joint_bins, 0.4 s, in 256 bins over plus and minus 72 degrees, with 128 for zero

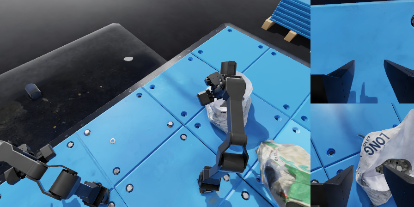R joints -14 90 96 -67 -1 -29, 363 -334 251, 48 -10 -87, 21 -95 23, 45. L joints 62 89 73 -68 0 26, 137 508 126, 5 10 -99, 59 -81 -6, 44. Camera -101 -13 944, 54 -4 -84, -10 -99 -2

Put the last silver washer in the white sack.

163 122 115 129 140 151 135 128 128 128 128 128 128 130
